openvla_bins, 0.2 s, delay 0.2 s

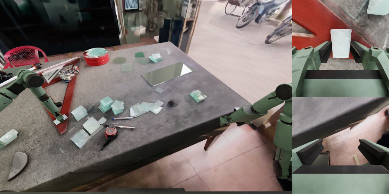R 459 152 696, 0 51 86, 100 1 -1, 75. L -547 137 804, 0 72 70, 78 44 -45, 44. Base. Camera 679, 0 -71 -70

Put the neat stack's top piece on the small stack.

128 128 128 128 128 128 255 126 119 117 128 128 129 134 128 128 128
